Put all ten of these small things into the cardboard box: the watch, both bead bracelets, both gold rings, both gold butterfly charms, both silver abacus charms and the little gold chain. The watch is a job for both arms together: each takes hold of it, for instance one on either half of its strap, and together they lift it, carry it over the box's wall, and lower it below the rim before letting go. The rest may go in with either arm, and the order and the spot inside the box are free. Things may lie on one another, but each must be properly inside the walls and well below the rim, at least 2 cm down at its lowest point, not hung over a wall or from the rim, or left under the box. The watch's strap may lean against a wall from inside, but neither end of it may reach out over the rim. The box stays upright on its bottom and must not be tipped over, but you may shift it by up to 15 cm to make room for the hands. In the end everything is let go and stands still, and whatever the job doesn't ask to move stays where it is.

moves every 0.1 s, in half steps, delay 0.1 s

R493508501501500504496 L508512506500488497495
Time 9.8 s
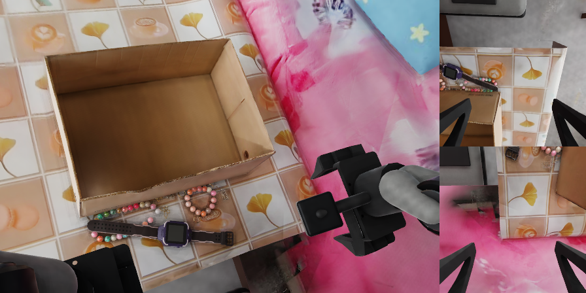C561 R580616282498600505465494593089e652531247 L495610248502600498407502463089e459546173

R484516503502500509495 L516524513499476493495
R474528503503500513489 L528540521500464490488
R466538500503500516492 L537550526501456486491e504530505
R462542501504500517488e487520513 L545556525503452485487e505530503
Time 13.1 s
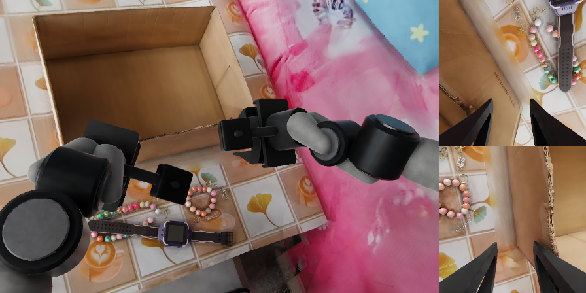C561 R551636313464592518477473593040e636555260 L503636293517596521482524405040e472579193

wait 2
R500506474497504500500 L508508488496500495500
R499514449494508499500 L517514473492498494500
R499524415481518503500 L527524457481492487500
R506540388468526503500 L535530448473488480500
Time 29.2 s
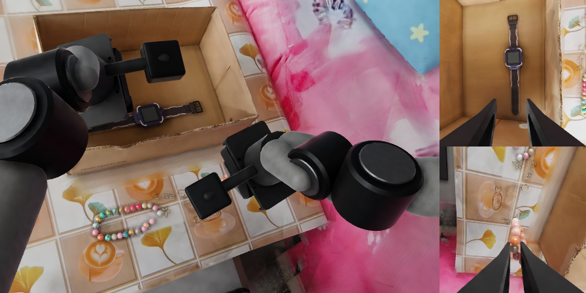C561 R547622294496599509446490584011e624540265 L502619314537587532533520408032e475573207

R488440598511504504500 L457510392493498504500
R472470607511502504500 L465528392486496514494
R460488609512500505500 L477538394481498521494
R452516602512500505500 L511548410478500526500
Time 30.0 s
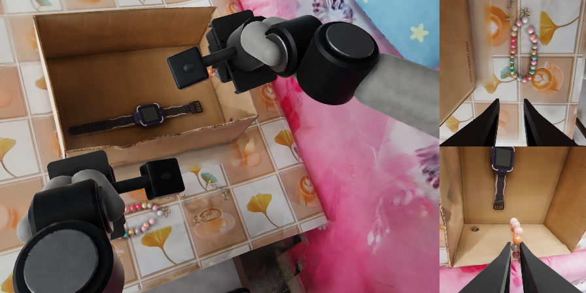C561 R537620336491596528452471583010e609546269 L502633278513598511533506406026e467567192

R474616525507500505500 L554570481479496522500
R480606507 L537568488487498513500
R486592499 L528562493494500505500
R487562497 L510550497
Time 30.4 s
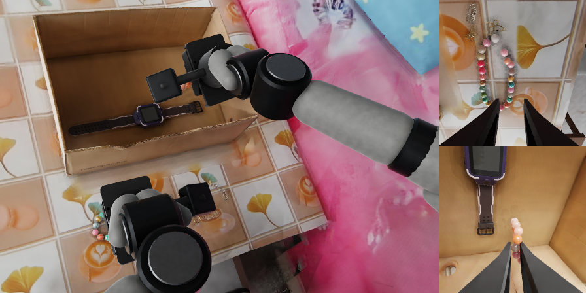C561 R534642341490594532453467582010e598559268 L512646274501600499535499406026e474572202

R489542499 L505542493
R493522498500498500515 L509524492
R496510495500498500515 L505510496
R497504497500498500509 L502504499
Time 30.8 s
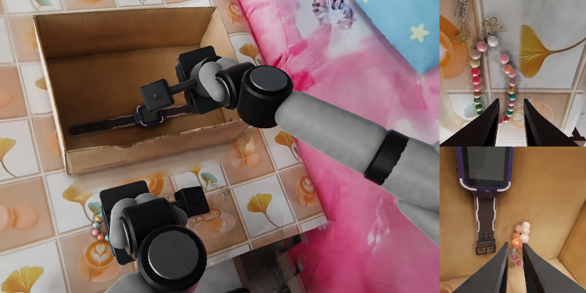C561 R533649341489594532453467582019e594563267 L511652274500600498536498407026e476575203

L502504499
L503504497
L503502497
hold
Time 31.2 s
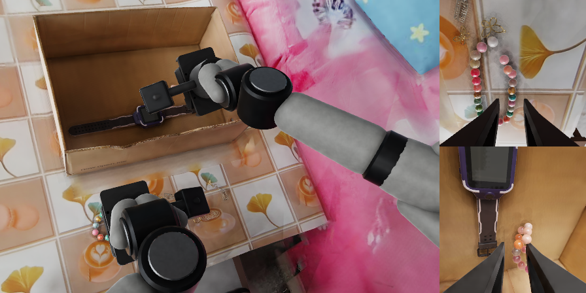C561 R532649341489594532453467582024e594563267 L512653274500600499536499407026e476576203

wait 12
L501504502500500500495
L504508502500500500495
L506510501500500500495
L502508499
L499508498
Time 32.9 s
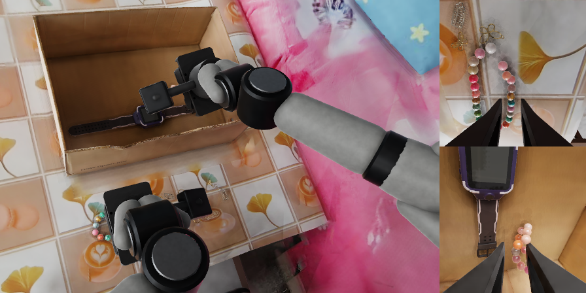C561 R532649341489594532452467581024e594563267 L513654274500600499535499406020e477577203

L497508500
L500508500
L498508501
L498508501
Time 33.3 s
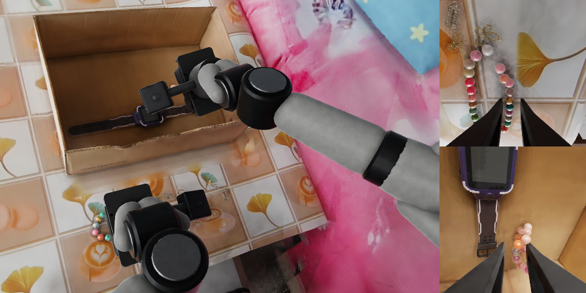C561 R532649341489594532452467581024e594563267 L513655274500600499535499406019e477577203

L497504500500500500495
L497502503500500500495
L497500503500500500495
L498500501500500500495
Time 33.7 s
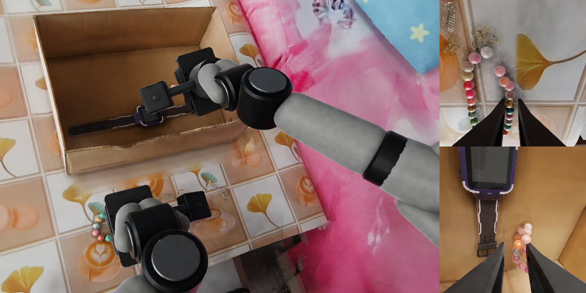C561 R532649341489594532452467581024e594563267 L513656274500600499535499406013e477578203

L497500500500500500495
L497500500500500500495
L497500500500500500495
L500500500500500500495
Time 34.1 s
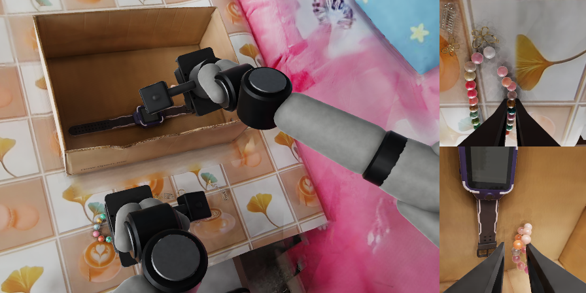C561 R532649341489594532452467581024e594563267 L513656274500600499535499406009e477578203

L500500500500500500509
hold
hold
hold
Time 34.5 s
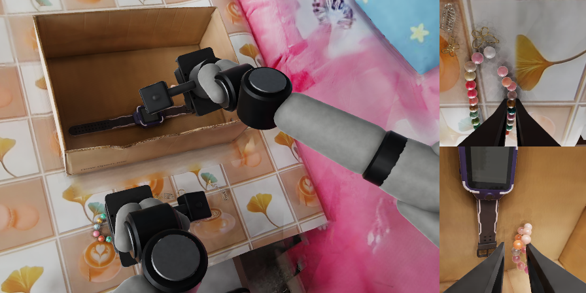C561 R532649341489594532452467581024e594563267 L513656274500600499535499406009e477578203

hold
hold
R499482498 L499480498
R500464497 L499462498
R508424488494502499500 L491418502501502502500
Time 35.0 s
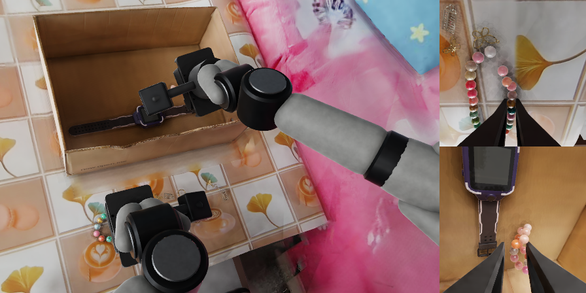C561 R532647340488594532451466580024e595561267 L513655274500600499535499406009e477576203

R519398479489502496500 L484388503503504503500
R538392468488502495500 L469374510505504503500
R554402458488502495500 L459380513505504503500
R579430448486502493500 L448394525504504505500
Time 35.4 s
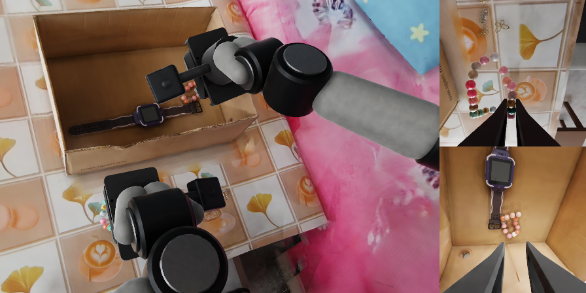C561 R533628334489596526449472581024e606551269 L510634275499600502532503405009e471565203

R595446445485504492500 L442396543507506505500
R604466440485504492500 L450412565505506503500
R603476436485504492500 L457428580505506503500e505448535
R573498416485502492500 L474458600505506503500e524466558
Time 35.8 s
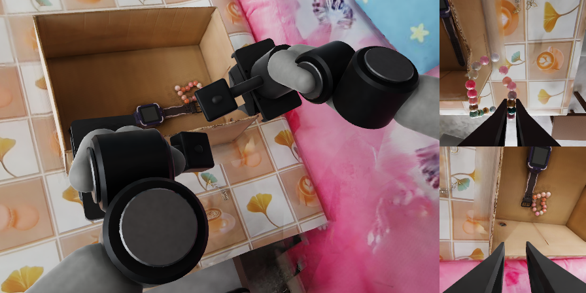C561 R549619321492598518447481583024e621540266 L499616285496600506528507404009e468554204

R546516402485502492500 L490466620508508504500
R497532396485500494500 L513496622508510501500
R469540403486500496500 L519520614507510502500
R450550412487500497500 L524554597507508502500
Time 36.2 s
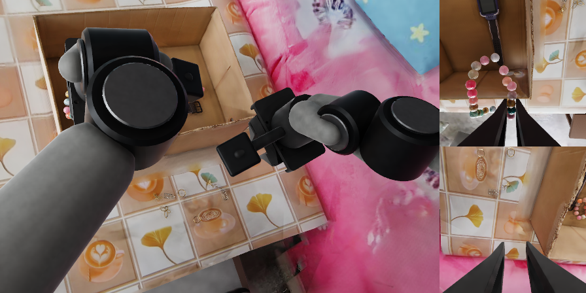C561 R555623303498600509447492584024e628537264 L495614307494599511523512403009e476553216

R442562408486498496500 L523576585508508501500
R450578422487500497500 L522604552504508499500e557546541
R458590436489500496500 L516618528502506499500e551548527
R481590458492502496500 L511602514
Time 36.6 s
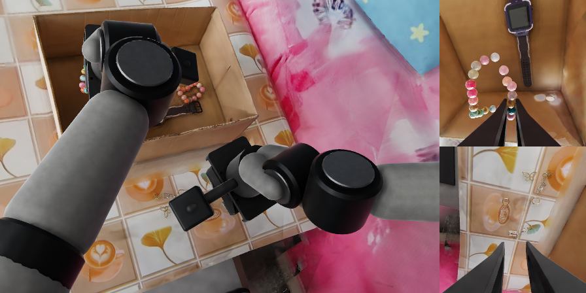C561 R544636287500600501445499584024e619547266 L497630322493598516518517403009e487561227

R491582474 L512588505
R497560490 L511560504
R499544496 L509540505
R496520495 L507516505503500500514
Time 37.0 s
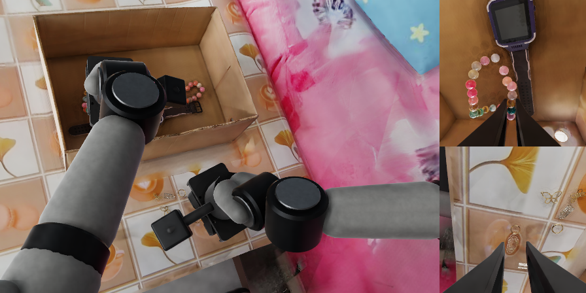C561 R543651283501600498446502584024e614557266 L498647323493599516518517403009e494568229

R497506497 L505502503503500500514
L503498503500500500509
L503496503
hold
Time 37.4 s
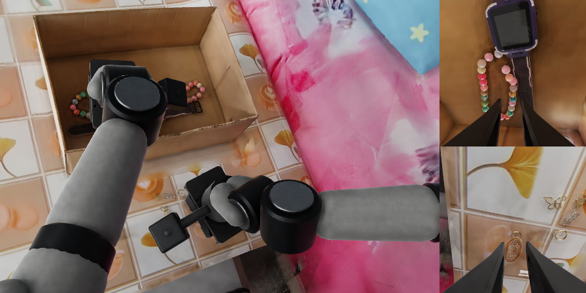C561 R543653283501600498446502584024e614558266 L498648323494598516518517403022e495569230

L501496502
hold
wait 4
R497506500
R496512498
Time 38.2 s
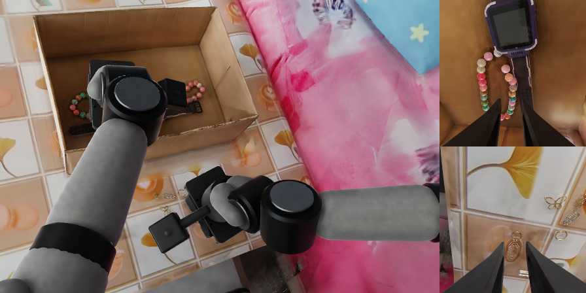C561 R543653283501600498446502584024e614558266 L498648323494598516518517403022e495569230

R495514497
R495510497
R496508498
R498510501
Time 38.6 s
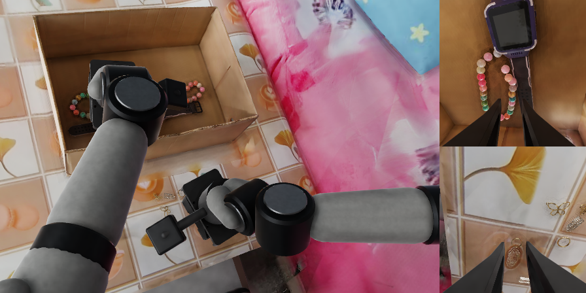C561 R542655282501600498446502584024e613560266 L499648323494598516518517403022e495569230

R498510501
R500508500
R499506498500500500495
R498504501500500500495
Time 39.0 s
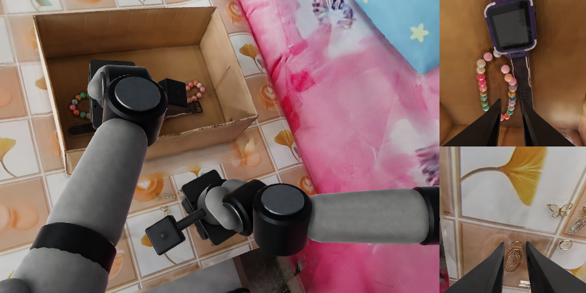C561 R542656282501600498446502584023e612561265 L499648323494598516518517403022e495569230

R499504498500500500495
R500504497500500500495
R502504496500500500495
R502504496499500498495
